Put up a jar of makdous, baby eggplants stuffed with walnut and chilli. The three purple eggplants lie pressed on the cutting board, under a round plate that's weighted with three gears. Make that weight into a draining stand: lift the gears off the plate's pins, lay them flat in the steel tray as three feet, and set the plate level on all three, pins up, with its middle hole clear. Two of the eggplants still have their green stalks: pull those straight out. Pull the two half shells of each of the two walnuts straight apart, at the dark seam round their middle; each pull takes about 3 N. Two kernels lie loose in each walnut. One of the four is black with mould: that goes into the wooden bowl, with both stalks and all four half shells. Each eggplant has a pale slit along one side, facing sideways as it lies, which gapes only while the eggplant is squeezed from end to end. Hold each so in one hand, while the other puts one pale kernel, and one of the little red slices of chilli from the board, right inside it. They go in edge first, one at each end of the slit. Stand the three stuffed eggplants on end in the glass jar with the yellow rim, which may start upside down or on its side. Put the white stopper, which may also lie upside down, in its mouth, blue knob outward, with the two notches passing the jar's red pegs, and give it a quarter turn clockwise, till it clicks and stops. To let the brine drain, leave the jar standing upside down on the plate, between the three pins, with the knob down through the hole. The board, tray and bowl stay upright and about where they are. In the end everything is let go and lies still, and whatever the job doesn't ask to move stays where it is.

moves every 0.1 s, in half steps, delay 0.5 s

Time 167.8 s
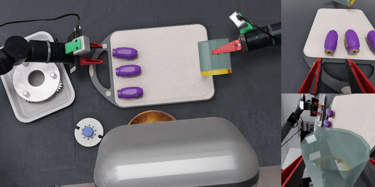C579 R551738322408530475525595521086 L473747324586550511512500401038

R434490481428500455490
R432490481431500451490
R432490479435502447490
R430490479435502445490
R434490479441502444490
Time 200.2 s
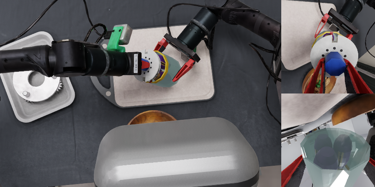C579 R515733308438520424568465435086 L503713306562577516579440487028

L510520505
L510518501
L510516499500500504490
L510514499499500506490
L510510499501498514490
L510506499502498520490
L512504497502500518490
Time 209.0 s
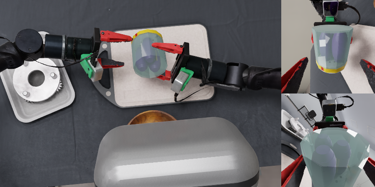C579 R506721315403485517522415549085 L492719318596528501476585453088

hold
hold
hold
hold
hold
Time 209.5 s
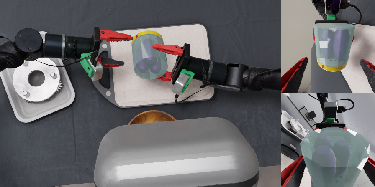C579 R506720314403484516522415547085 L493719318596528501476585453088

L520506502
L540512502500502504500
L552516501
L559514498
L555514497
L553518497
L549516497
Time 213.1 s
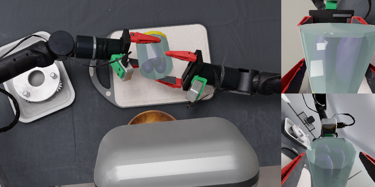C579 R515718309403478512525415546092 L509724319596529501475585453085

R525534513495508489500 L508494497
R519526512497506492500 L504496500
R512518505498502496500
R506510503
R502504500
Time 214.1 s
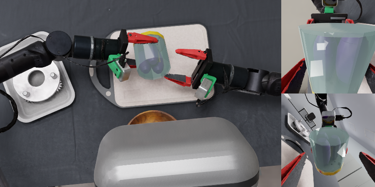C579 R520721311403482515523415547092 L509724319596529501475585453085

R500496500521496494500 L468496495488492497490
R500494498542490486500 L437490490479482494490
R502488504556488485500 L389488485467472491490
R501482510562486486500 L355492485459464488490
R501484510551488491500 L343494482455460485490
R501484510539490496500 L345496478455462485490
R499490508520494498500 L348500475455466483490
R497492506508498499500 L350502473456468481490
R498494504 L352510469458468480490
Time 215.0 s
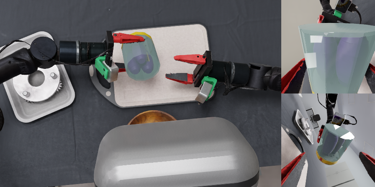C579 R520722309401486505515405527092 L501721317597524506484579441085

R498494502 L352514469458468476490
R496494502 L348522469456470474490
R496494502 L350522469458472474490
R498496502 L370522471464474476490
L388520473470478479490
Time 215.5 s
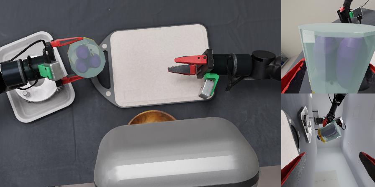C579 R521720310400491496508400501092 L463718314594515531521546414085

L434528477483488486490
L470534483494496495490
L493530485
L505520488
L503506490
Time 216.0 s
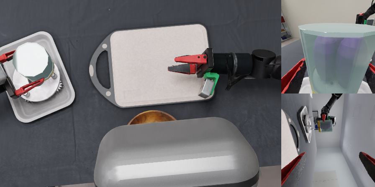C579 R521720311400492495508400501092 L431723309586508550550507414085

L499498490
L499494490
L497494490
L497494490
L497494490
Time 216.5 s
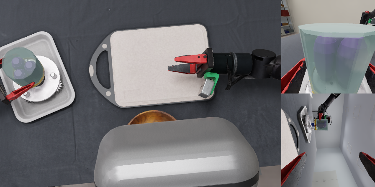C579 R521720311400492495508400500092 L424730308584509554554500416085

L499498492
L499500494
L498500496
L496498498
hold
hold
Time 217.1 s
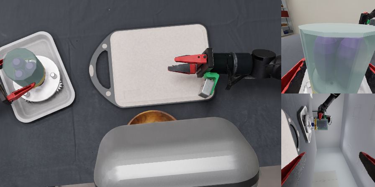C579 R521720311400492495508400500092 L425729307584508553553500415085

hold
hold
hold
L504512500
L508524501
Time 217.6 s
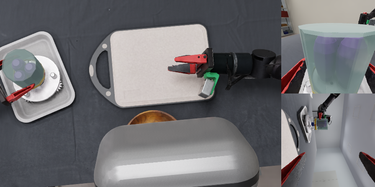C579 R521720311400492495508400500092 L424729307584508553553500415085

L508532501
L512528501
L510524501
L506524503
L506524503
L508526503
L508526501
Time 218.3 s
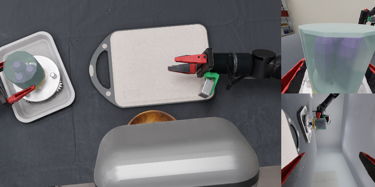C579 R521720311400492495508400500092 L424733306584508553553501415085

L508524501
L508514501
L508510501
L506510501
L506510501
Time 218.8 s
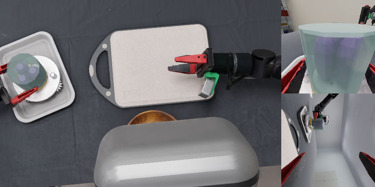C579 R521720311400492495508400500092 L424739307584508553553501415085

L506510501
L506508501
L502508500
L502508498
L502508498
L500506498
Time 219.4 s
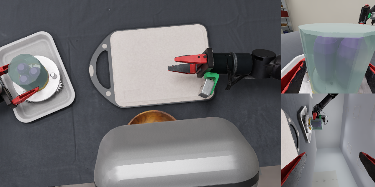C579 R521720311400492495508400500092 L424740307584507553553501415085

L502504500
hold
L500502500498500500514
L500502500498500500507
L500500500500500500506
hold
L479498488
L464496478
L453496471
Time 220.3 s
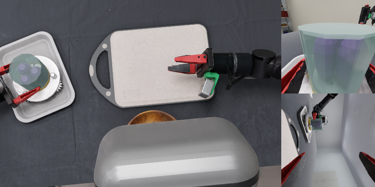C579 R521720311400492495508400500092 L425740307584507553553500415088

L445496470
L447492471
L449490471
L445476468
L443462468
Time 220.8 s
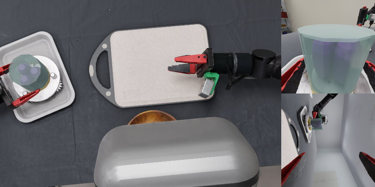C579 R521720311400492495508400500092 L424739305585505552552500415091

L450460473
L462464480
L479478490
L490488495
L496494498
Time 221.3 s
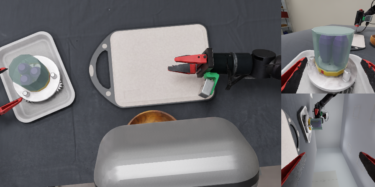C579 R521720311400492495508400500092 L412736298585506553553499415091

L496496500
L494496499
L494496499
L496496500
hold
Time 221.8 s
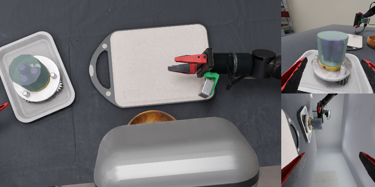C579 R521720311400492495508400500092 L407731295584507553553500415091

hold
hold
hold
hold
hold
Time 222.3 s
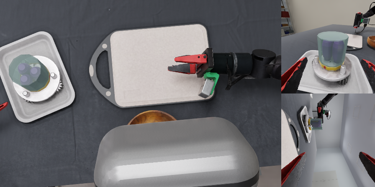C579 R521720311400492495508400500092 L406731295584507553553500415091

hold
hold
hold
hold
hold
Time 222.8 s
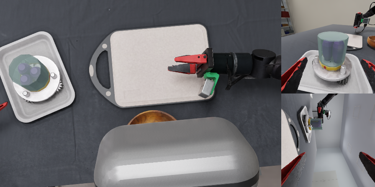C579 R521720311400492495508400500092 L406731295584507553553500415091

hold
hold
hold
hold
hold
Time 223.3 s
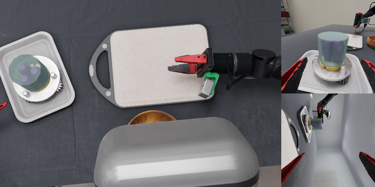C579 R521720311400492495508400500092 L406731295584507553553500415091

done
